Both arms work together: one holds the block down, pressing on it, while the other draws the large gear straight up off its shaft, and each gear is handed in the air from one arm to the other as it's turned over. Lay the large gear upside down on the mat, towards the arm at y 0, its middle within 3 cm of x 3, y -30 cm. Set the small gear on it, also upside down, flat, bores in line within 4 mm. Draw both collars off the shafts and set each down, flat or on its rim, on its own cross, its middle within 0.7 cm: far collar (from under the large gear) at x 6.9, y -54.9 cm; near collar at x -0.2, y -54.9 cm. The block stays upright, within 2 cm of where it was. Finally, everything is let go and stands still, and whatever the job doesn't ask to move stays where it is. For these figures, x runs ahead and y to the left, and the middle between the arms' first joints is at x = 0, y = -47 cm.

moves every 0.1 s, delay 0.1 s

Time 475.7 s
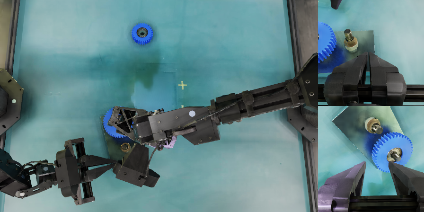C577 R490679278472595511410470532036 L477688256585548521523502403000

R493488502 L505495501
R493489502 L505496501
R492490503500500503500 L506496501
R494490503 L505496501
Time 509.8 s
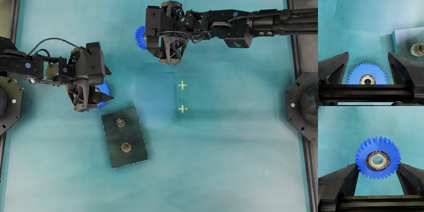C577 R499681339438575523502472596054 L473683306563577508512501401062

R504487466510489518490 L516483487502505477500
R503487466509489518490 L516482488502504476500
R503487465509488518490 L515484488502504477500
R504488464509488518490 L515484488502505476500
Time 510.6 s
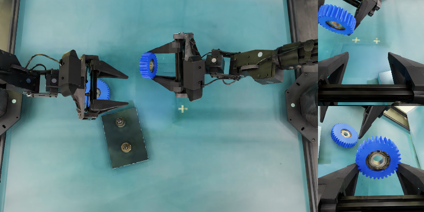C577 R499669316407534515495448585054 L485672300595531503504499400062

R506493470507491516490 L511487488501503479500
R506501476505493510490 L508489492501502485500
R506503481503494508490 L509491492502502489500
R505505483503495507490 L511492494502502492500
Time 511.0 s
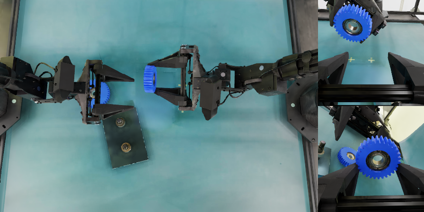C577 R499664307401513507498441580054 L488668297600510501501499400062

R506504484503496506490 L512492494501502493500
R506506486502496505490 L510493494501501495500
R506506488501497503490 L509494494501501495500
R505508493501498501490 L506495494501502497500
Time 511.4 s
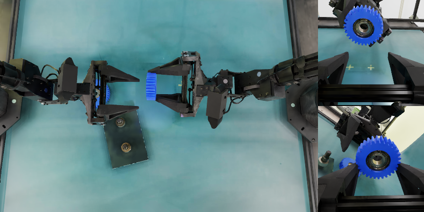C577 R499661302400503502500438578054 L492667297600504501501499400062

R505508492501498501490 L506495495501502497500
R505508491501498502490 L507496496
R506508490501497502490 L508496497
R505508491501498501490 L508495497
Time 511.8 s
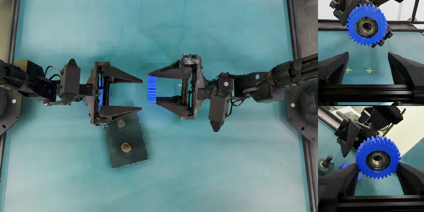C577 R500660300400498500501436577054 L493667296600502500500499400062

R505510495 L505496497
R505511498 L503496497
R505511499 L502497497
R506511500 L502496497
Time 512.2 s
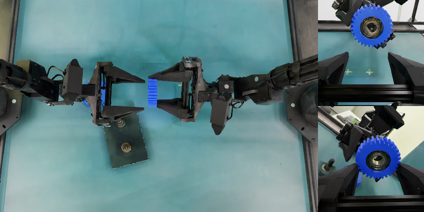C577 R500660298400496499502436577054 L495667296600501500500499400062

R505510499 L502497498
R504508500 L502496497
R502506499 L501497498
R501503499 L501498498
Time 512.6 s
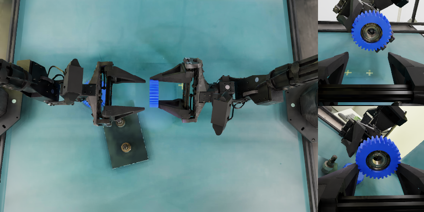C577 R501662298400497499501436577054 L495667296600501500500499400062

L500498498
L500498498
hold
hold
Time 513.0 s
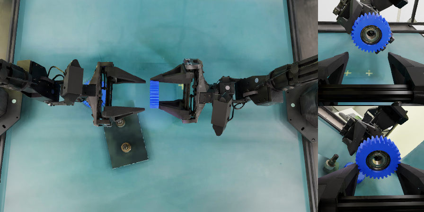C577 R501663298400498499500436577054 L495666296600501499499500400062

hold
hold
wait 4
L505501499
L511500497500500499500
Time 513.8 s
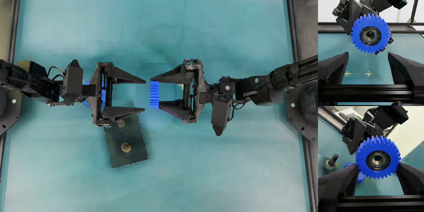C577 R501663298400498499500436577054 L495666295600500499499500400062

L509501497
L509503498
L510504500
L509504500
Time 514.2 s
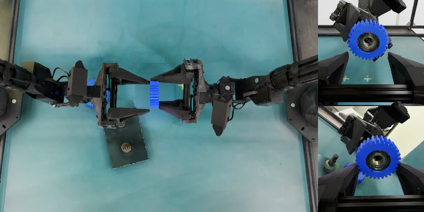C577 R501663298400498499500436577054 L499665295600499499499500400062

L508502500
L508500500
L506498501
L505497500
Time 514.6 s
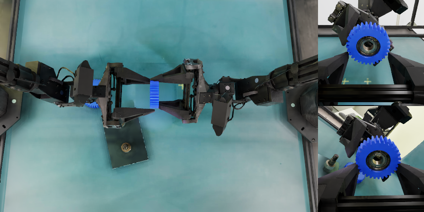C577 R501663298400498499500436577054 L501665295600499499499500400062

L503496500
L502495500
L501497500
L501498500
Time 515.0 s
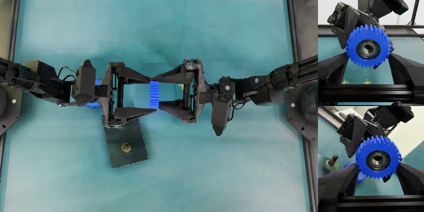C577 R501663298400498499500436577054 L502664295600500499499500400062

L501498500
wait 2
L501499500500499500460
L500499500500500500460
L500499500500500499460
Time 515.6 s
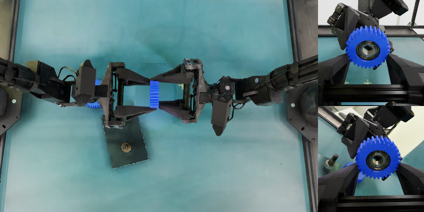C577 R501663298400498499501436577054 L502663295600500499499500400054

L500499500500500499460
L500499500500500499460
hold
hold
R500500501500500500514
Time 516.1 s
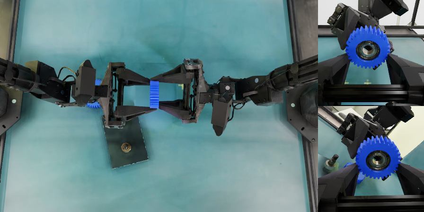C577 R501663298400498499501436577054 L502663295600500499499500400054

R500500500500500500511
R500500501500500500510
L500503500
L500502500
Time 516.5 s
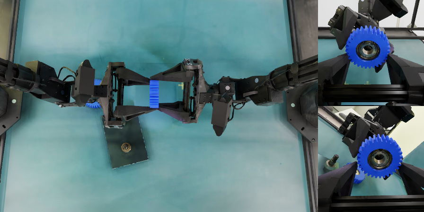C577 R501663298400498498500436577063 L502663295600498499499500400054

L500502500
hold
R504502501 L498502501
R506502502 L495502500
R512504503499500499500 L490502500500500502490
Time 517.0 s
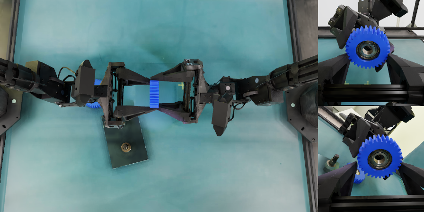C577 R501663297400498498500436577063 L502663295600499499499500400054

R514505503498500498500 L484503500500500503490
R508505499496500492500 L480504502500500508490
R501503493493499488500 L478506503500499513490
R495503488492499484500 L477510505500499518490
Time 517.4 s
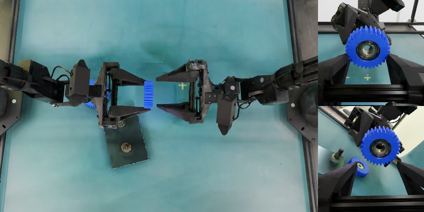C577 R504666298400505498496439579063 L498664294600505499499500400054

R490502483491498482500 L477512507500498521490
R487501481491499481500 L477514507500498523490
R485501481492500481500 L477514507499498523490
R485499481492501482496 L477515508499498523490
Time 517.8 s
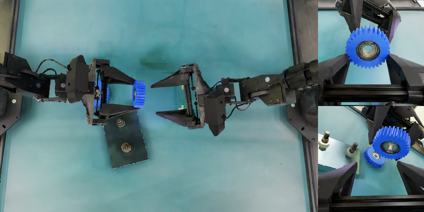C577 R502669293404529496482451585063 L491667296596529500500501400054

R485500480492501481500 L477514508499497522490
R485498480493501481500 L477514508499497522490
R485498481494502481500 L479511507499498522490
R484497480494502481500 L481509507499498521490
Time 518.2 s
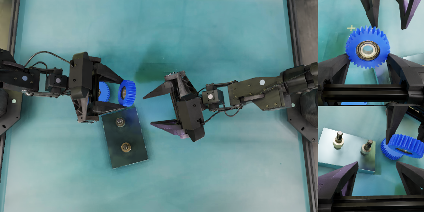C577 R498672288415552494473465590060 L483673298584554502502500400054

R484499480494502481500 L481509507499497521490
R484501480495503480495 L482508507499497521490
R485501479495503480495 L481509507499497522490
R485500479496504480500 L482508507499497521490
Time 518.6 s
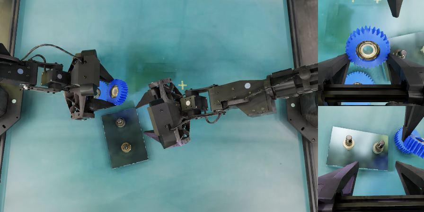C577 R494674282431572494470479593057 L475677300566575503504501400054

R485500479497504480500 L482508507499497521490
R485501479498504480500 L481509507498497521490
R484499480498504481500 L481511507498497522490
R485498480498504481500 L481511506498497522490
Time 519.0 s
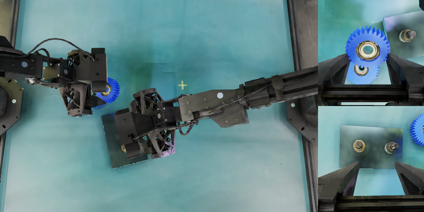C577 R490677276452588495472491596056 L468680302545589504507501400054

R485497479499505481500 L481511506498497522490
R486499480500505482494 L480510506498497522490
R487501480500504483494 L481509506497497522490
R490507485500502489493 L483511506497497520490
